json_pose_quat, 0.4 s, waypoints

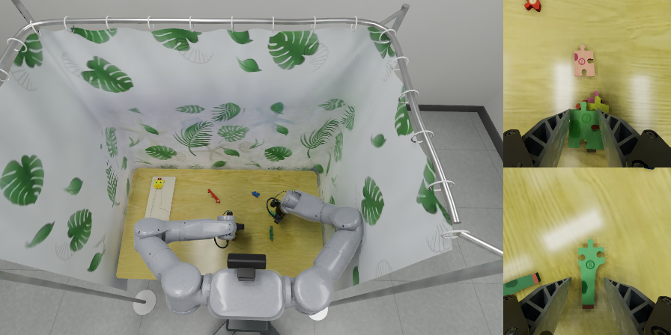R 421 -141 25, 9 23 -97, 91 -42 -1, 35. L 335 97 48, 30 1 -95, 4 -100 1, 29. Camera -84 -14 1407, 50 1 -87, 3 -100 0
{"right": {"position": [0.421, -0.141, 0.025], "rotation": [0.071, -0.837, -0.532, -0.101], "gripper": 0.035}, "left": {"position": [0.335, 0.097, 0.048], "rotation": [0.000, -0.988, -0.021, -0.151], "gripper": 0.029}}

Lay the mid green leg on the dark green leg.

{"right": {"position": [0.422, -0.140, 0.016], "rotation": [0.065, -0.837, -0.533, -0.103]}, "left": {"position": [0.336, 0.091, 0.042], "rotation": [0.002, -0.989, -0.018, -0.147], "gripper": 0.022}}
